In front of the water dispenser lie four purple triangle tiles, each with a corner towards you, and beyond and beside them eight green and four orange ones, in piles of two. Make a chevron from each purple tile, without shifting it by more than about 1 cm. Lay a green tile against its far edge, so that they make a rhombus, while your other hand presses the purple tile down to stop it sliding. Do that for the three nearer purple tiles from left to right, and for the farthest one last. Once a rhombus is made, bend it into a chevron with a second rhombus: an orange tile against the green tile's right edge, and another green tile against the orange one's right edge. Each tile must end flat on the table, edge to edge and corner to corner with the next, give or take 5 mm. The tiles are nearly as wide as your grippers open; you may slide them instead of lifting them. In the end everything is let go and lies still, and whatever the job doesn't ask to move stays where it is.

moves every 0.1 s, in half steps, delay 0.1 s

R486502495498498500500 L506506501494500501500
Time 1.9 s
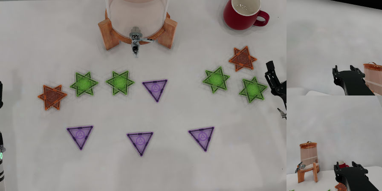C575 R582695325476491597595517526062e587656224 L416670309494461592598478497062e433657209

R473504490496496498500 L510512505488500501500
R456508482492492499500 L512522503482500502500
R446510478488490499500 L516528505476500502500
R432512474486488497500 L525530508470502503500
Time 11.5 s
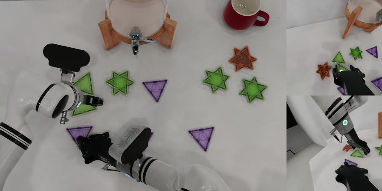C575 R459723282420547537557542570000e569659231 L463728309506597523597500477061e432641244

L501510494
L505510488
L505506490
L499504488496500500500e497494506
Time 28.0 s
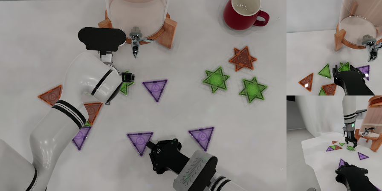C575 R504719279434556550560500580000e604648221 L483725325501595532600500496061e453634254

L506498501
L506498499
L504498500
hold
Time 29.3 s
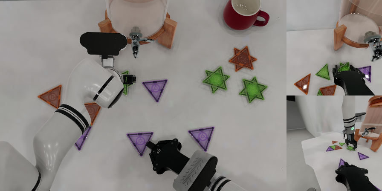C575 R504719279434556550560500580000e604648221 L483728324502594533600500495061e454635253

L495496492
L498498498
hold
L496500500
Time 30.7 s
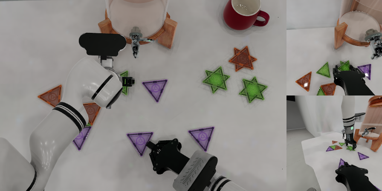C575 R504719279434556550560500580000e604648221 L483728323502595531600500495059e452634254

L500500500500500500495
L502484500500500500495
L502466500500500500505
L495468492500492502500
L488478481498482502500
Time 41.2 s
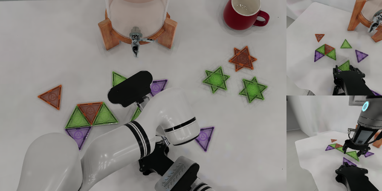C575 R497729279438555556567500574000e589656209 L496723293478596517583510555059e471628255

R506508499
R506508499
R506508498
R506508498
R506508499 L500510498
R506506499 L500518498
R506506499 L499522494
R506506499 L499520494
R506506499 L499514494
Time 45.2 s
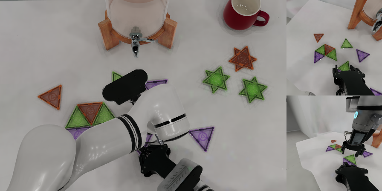C575 R499725278438555556568502573000e593654211 L493724293482597515587508549061e463622259

R555480538489510491500 L415488535502518498500
R570482542485512487500 L409490538502522496500
R587484553481516486500 L397494541502522498500
R597488556477518484500 L393496543502524498500
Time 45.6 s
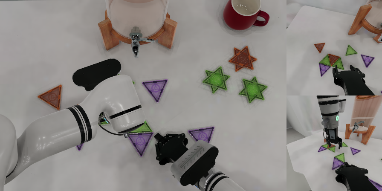C575 R514723287449566555577506564000e603646228 L476722300488598518594506533061e445620261

R605492561474520482500 L393500541502524496500
R608492563474520482500e531420588 L391502539502522496500
R607498561474518482500e521418579 L395506537502520496500
R603502558474518482500 L401508534502520496500
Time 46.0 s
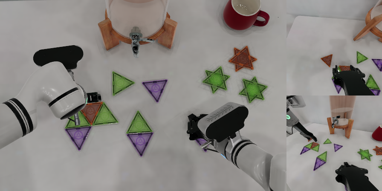C575 R536723299466582547587508549000e609632246 L456723309495598521599503512061e428618257

R593504554479516484500 L416512531502516496500
R580504549481514486500 L426514526502512498500
R559508535485510489500 L445514519500510498500
R541504529489506493500 L459512513500506498500
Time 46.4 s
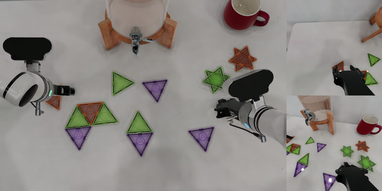C575 R554725309480590538593505536000e609619257 L441725314499598522600501498061e422619254

R515504509494502497500 L482508505
Re500504498 L496504500
R491500493e502508496
R495504484
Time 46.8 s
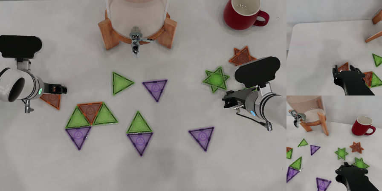C575 R557725312482591538594504534000e608616260 L438726315500598522600501497061e421620253

R495504486
R495502488
R496500494
R496500496
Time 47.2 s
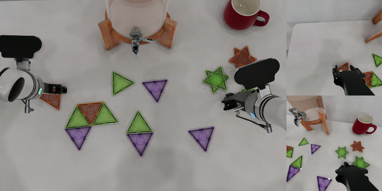C575 R556726311482591536594505534000e608616260 L439727315500598522600501497061e421620253

hold
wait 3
R498500500500498500540 L500510500502500500500
R500500500500498500540 L500518500504500500500
R502500500500500500540 L498518494
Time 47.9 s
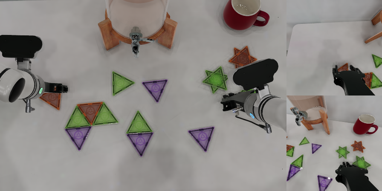C575 R556726310482591536593505536029e608616260 L439728316501597524600500497061e421620253

R504500500500500500533 L491514491
R502500500500500500520 L487510489
R502500500500500500509 L487508489
Re503512492 L491504489496500500500
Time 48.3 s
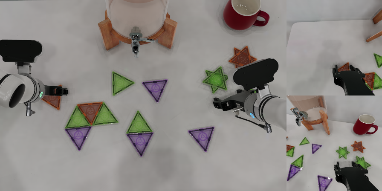C575 R556725311482591536593505535061e608617260 L438730314501597524600500497061e421622252

Re503512490 L495502484
R500504496 L495502484494500501500
L493502489
L496500496
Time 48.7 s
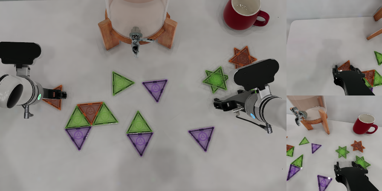C575 R556726310482592536593505535061e609617259 L437730312501598521600500497061e420622252

hold
hold
hold
hold
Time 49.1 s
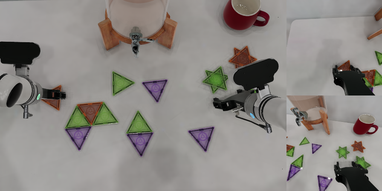C575 R556726310482591536593505536061e608617259 L437730312501598521600500497061e420622252

hold
R504496504498502498500 L500500500500500500492
R510492505496504498500 L500500500500500500492
R517486515496504496500 L500500500500500500494
R526486518496504494500 L500500500500500500495
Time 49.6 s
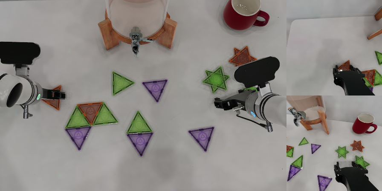C575 R558725311484593533594505533061e608615261 L437730312501598521600500497059e420621252

R532486523496506494500 L500482500500500500495
R536488525494508495500 L500466500500500500505
R538490527492508495500 L510468501502504502500
R539492529492508495500e495496506 L524480498502506502500
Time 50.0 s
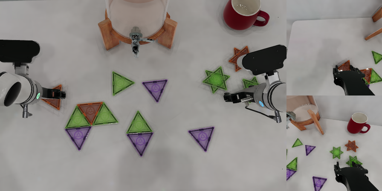C575 R565723314489595528596503529061e606612263 L439725312501598521600500497059e419619252

R539498529494510495500e494508502 L549484492500510504500
R538508519492510497500 L563482491500514504500
R531512515492508497500 L587484489500520504500
R524508520494508497500 L595488484501520506500
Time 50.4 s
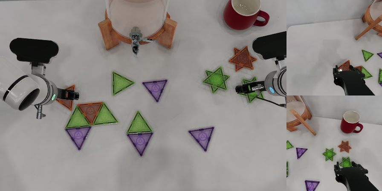C575 R573724319494597524597501523061e605612264 L452722310501598521599502489059e423616255

R515508513496506496500 L611492481501522506500
R509508511 L617494480500522504500
R502504506 L619498480498524504500
L617502480501524506500
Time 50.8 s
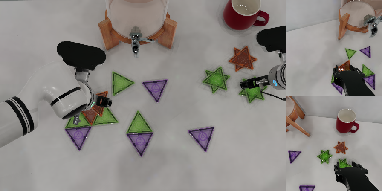C575 R576726321496598522598500520061e603614265 L475720306501598521596505474059e435616260

L613506481501522506500
L609508481500522504500
L595510484500518504500
L585512483498516504500
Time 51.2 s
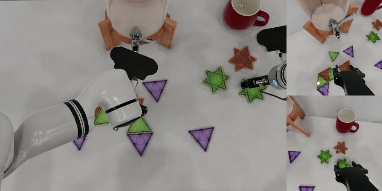C575 R576726321496598522598500521061e602614265 L496721303500598521592508461059e452618262

L563514487498512502500
L549512488500508502500
L524508494
L512502497
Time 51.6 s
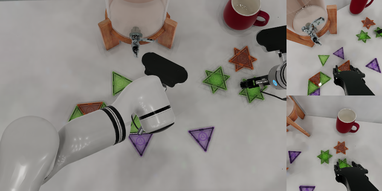C575 R576726321496598522598500521061e602614265 L506724301500598521589509455059e463620261

hold
hold
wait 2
L498510500
L498518500502500498500
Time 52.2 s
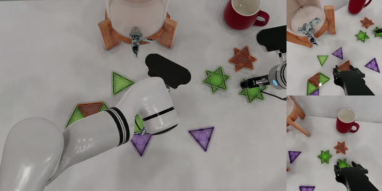C575 R576726321496598522598500521061e602614265 L506724301500598521589510455059e464621260

L496520498
L496518496
L496514498
L494514499
